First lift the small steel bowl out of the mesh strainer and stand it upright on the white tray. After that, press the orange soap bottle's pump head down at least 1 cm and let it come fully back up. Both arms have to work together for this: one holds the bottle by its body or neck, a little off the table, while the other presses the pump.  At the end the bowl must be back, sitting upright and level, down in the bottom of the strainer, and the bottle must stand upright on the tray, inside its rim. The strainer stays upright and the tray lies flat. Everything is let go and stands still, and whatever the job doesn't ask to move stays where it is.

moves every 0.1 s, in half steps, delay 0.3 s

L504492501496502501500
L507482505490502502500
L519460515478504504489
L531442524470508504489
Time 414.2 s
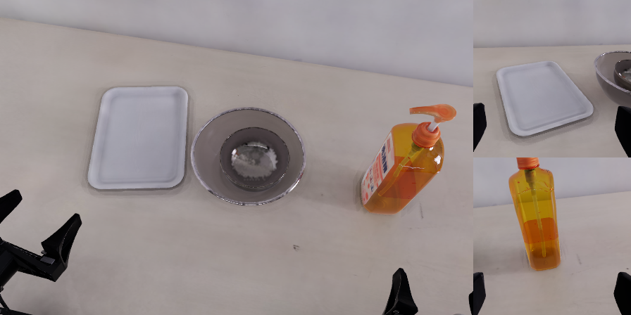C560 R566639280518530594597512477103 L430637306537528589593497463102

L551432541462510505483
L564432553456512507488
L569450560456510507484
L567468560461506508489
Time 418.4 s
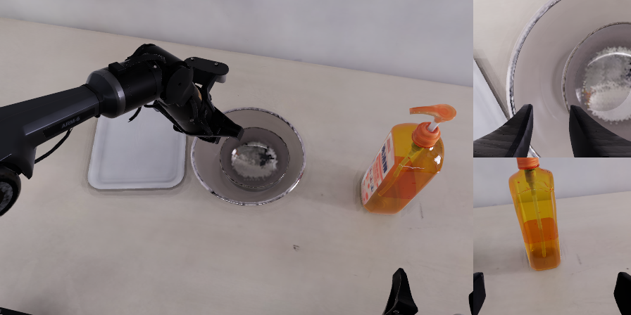C560 R566639280518530594597512477103 L488655350522596519589489456030

hold
hold
hold
L503508504
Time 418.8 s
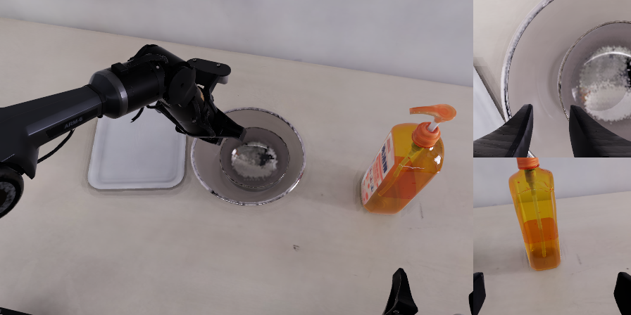C560 R566639280518530594597512477103 L489655350522596518589488456030

L507514505
L518532509
L525544513
L528552517502502498500
L524552520
L520544518
L518538517
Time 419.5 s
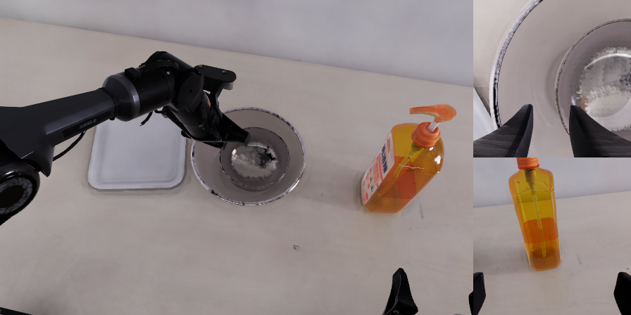C560 R566639280518530594597512477103 L491661350521596517589488456030

L513524512
L510514510
L507506507504502497490
L505500507504502497490
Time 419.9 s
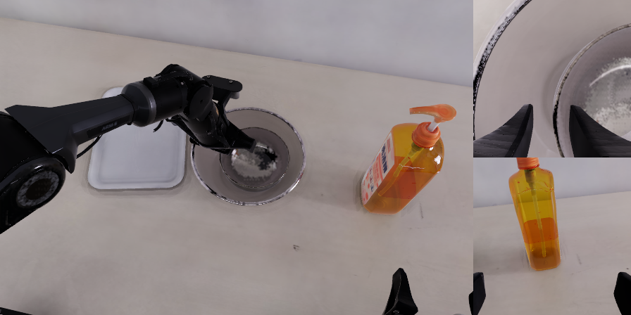C560 R566639280518530594597512477103 L493669352521597516589488457030

L505498505504502497494
L505498505
L503498505
L503498505
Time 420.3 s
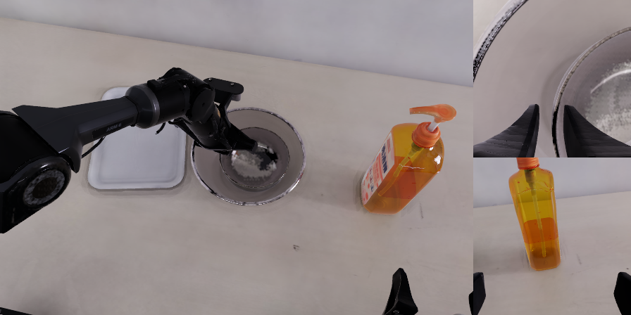C560 R566639280518530594597512477103 L494671352521596516589487457021

L503498504502502500480
L500500502502502500480
L500500502502500500493
L500500502500500500495
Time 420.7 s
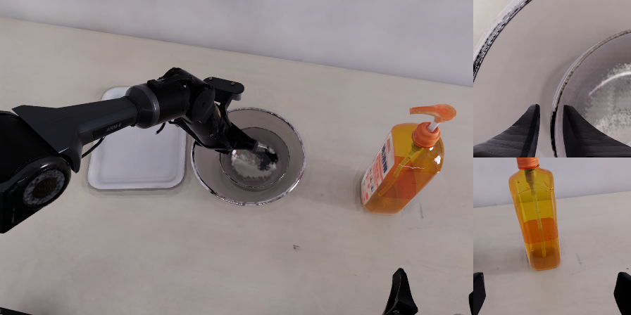C560 R566639280518530594597512477103 L495671353522596517589487457014

L500500500500500500495
L498500500500500500495
L498490500
L498480500
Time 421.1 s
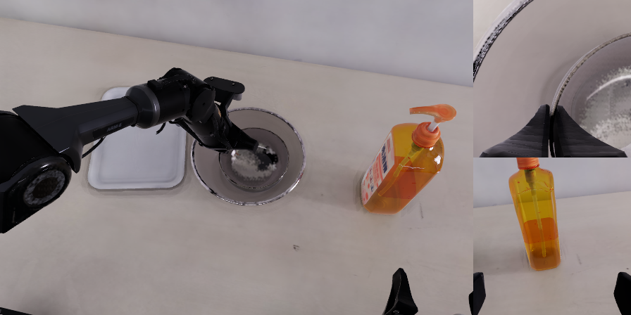C560 R566639280518530594597512477103 L495671353522596517589487456006

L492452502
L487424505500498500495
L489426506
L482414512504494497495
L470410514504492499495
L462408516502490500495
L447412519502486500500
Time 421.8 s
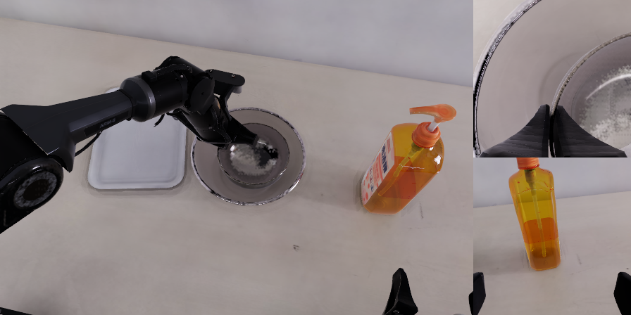C560 R566639280518530594597512477103 L494664352522596516589487456006

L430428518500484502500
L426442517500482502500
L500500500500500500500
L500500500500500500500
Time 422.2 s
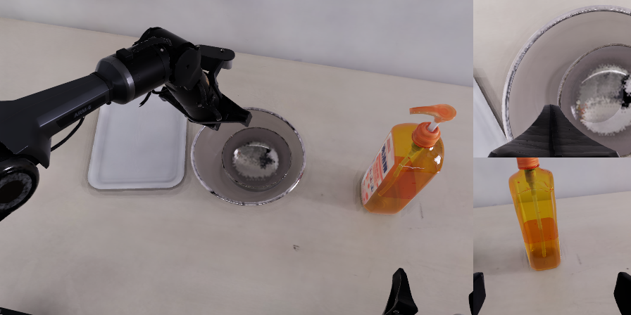C560 R566639280518530594597512477103 L490651355523596518590486459000

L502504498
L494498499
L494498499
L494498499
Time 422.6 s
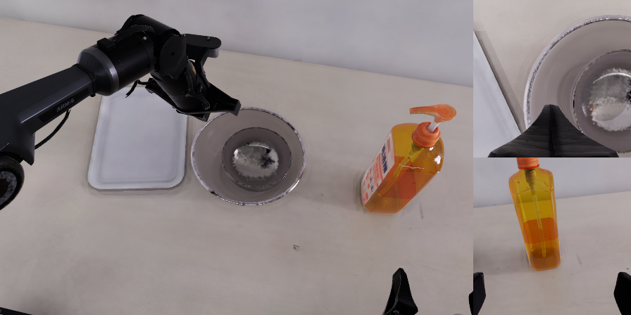C560 R566639280518530594597512477103 L486648356522596519592487462000

L499504494498500502514
L504512489498502502506
L511522484498504502522
L516528480498506502519
L516528480498506502512
L513528483498506502500
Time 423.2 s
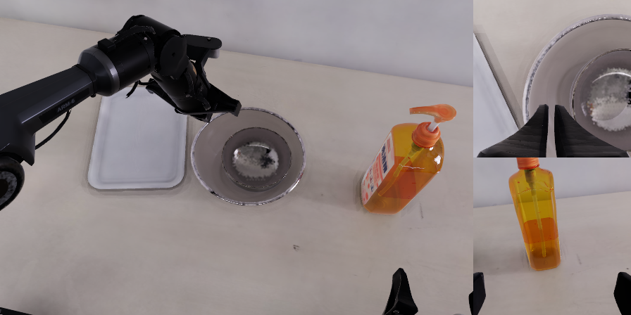C560 R566639280518530594597512477103 L487648356522596519591487462010

L509526486
L506520489
L506518489498502502500
L506518489498504502500
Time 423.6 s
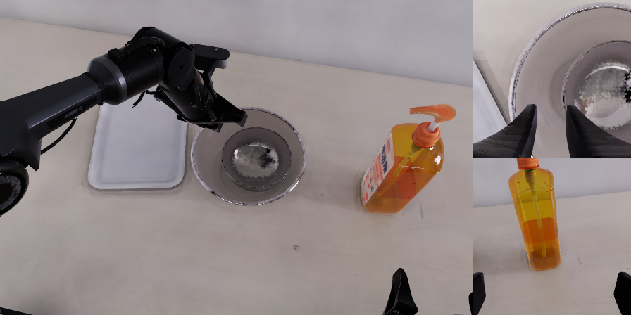C560 R566639280518530594597512477103 L489651353523596518590487459025

L508520488
L508520488
L504518491
L501514494
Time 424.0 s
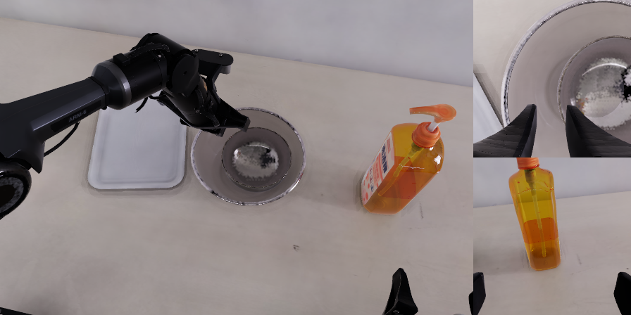C560 R566639280518530594597512477103 L491653352523596518590487458025

L499510494
L497510495
L497510495
L497508496
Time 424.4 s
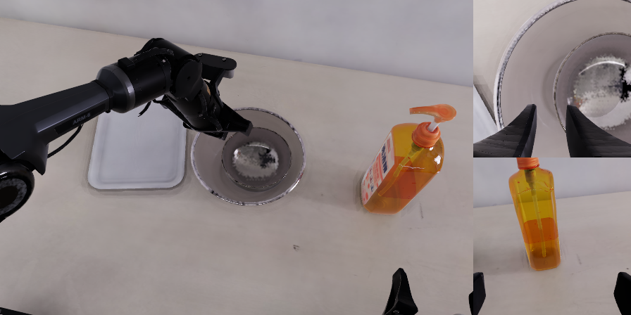C560 R566639280518530594597512477103 L492654351523596518589487457025

L500504498
hold
hold
hold
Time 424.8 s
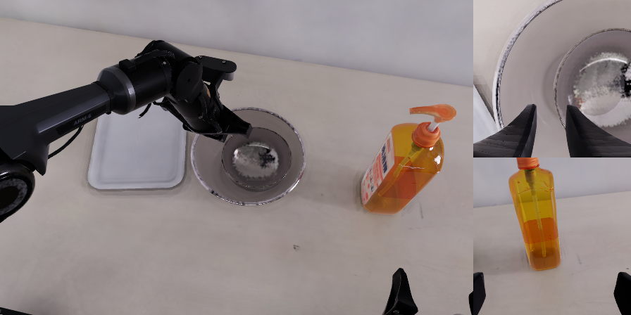C560 R566639280518530594597512477103 L491655351522596517589487457025

hold
L502510502
L505522503
L509544506500502502500
L514562509
L515564511
L515560511
L510540510
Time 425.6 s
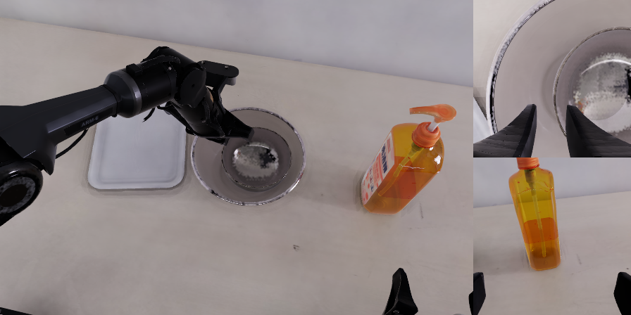C560 R566639280518530594597512477103 L493661351522596517589487457025

L507526507
L505510505502500498495
L503502504502502498495
hold
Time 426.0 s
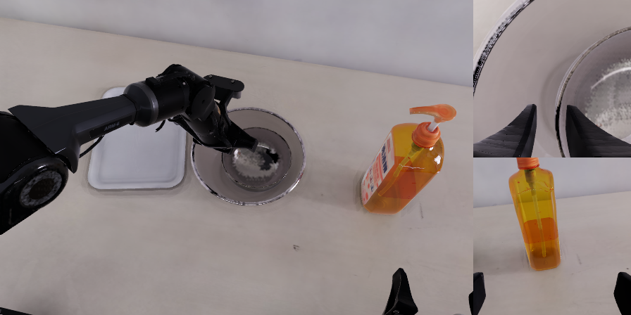C560 R566639280518530594597512477103 L494669353521596516589488457025

hold
hold
hold
L500498500500500500479
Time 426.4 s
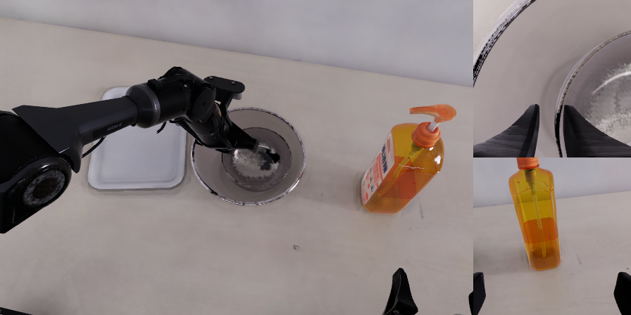C560 R566639280518530594597512477103 L495670353522596517589488456021

L500498500500500500479
L500498500500500500492
L500498500500500500495
L500498500500500500495
L500498500500500500495
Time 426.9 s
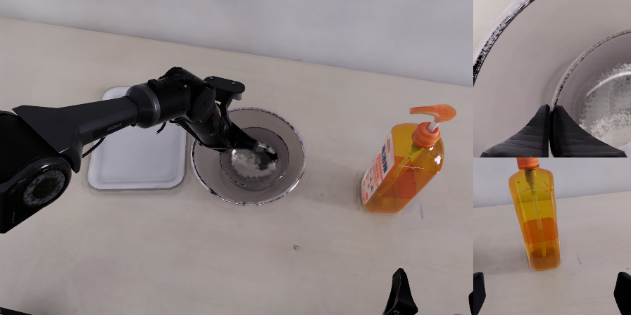C560 R566639280518530594597512477103 L495670353522596517589488456006

L500490500
L498480502
L493452504500498500495
L487424505
L491424508502496498495
L485412515505494497495
L475408519505492497495
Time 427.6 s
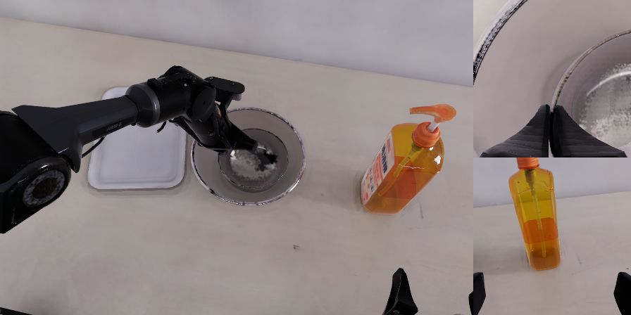C560 R566639280518530594597512477103 L494669352520597515589488456006

L467404519505490497495
L451408522505486497495
L440416524505482497495
L435428523504482497495
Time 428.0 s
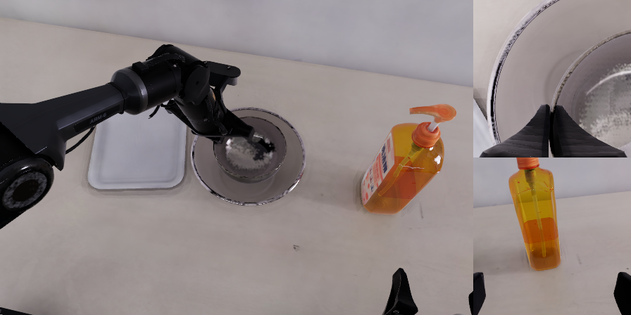C560 R566639280518530594597512477103 L491657353520597515590488458006

R499496504 L427444525504480497495
R500492508502498500500 L419458524504480499495
R498488513 L415468523504478499495
R499478525505496497494 L410480520502478500495
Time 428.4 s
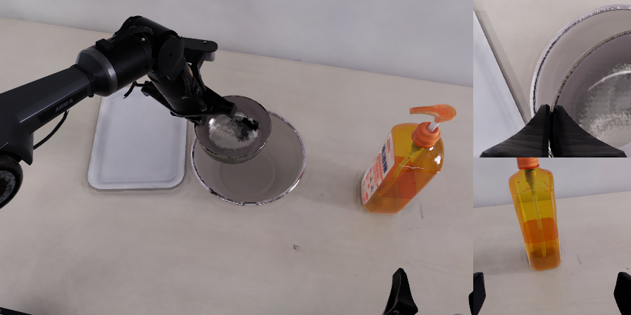C560 R566639280518530593597512477103 L483648356519597517593488464006

R498470533509496494494 L408484520504478499495
R498464539511494492500 L411486522504478499495
R500456551515494491492 L413494525506478499495
R500452563516494489492 L416500527507478496495
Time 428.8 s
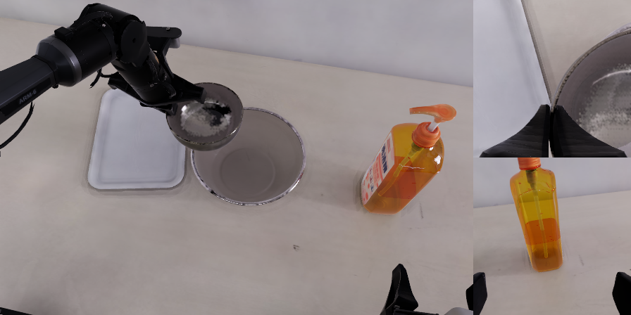C560 R566638283517530594597512478098 L467646359516597519597488477006

R499448567518492488495 L420504526507480496495
R502450573520494486490 L425516523507482496495
R507458576519496484491 L431526522507482496495
R509462576520498486500 L435530521505482497495
